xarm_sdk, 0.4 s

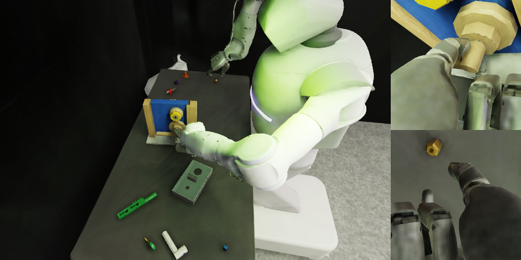R 305 -477 72, 6 -36 -93, -99 11 -11, 39, tips -53 -66 200, -51 -114 199, -29 -73 101, -9 -76 96, 11 -84 87. L 491 21 82, 37 -92 -12, -15 6 -99, 16, tips -42 84 192, -44 113 194, -23 80 98, -2 81 92, 15 86 84. Camera 364 727 826, 4 -70 -72, -100 -5 0
right.set_servo_cartesian([304.9, -476.6, 72.3, -173.3, -20.6, -98.8])
right.set_gripper_position(356)
right.move_thumb(-53.3, -66.2, 200.3)
right.move_index(-50.7, -114.2, 199.3)
right.move_middle(-29.1, -73.4, 100.8)
right.move_ring(-8.9, -76.5, 95.9)
right.move_little(10.6, -84.5, 87.0)
left.set_servo_cartesian([491.3, 21.1, 81.6, -96.7, -6.7, -157.2])
left.set_gripper_position(147)
left.move_thumb(-41.7, 84.2, 192.5)
left.move_index(-44.0, 112.5, 194.1)
left.move_middle(-23.1, 79.9, 98.1)
left.move_ring(-2.3, 81.1, 92.4)
left.move_little(14.9, 85.8, 84.0)

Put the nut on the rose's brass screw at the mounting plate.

right.set_servo_cartesian([302.4, -482.2, 67.8, -173.6, -20.6, -100.2])
right.set_gripper_position(347)
right.move_thumb(-53.4, -66.0, 200.3)
left.set_servo_cartesian([491.3, 21.2, 81.7, -96.7, -6.7, -157.2])
left.set_gripper_position(0)
left.move_thumb(-42.2, 83.3, 192.9)
left.move_index(-43.8, 111.8, 193.9)
left.move_middle(-23.1, 80.0, 98.0)
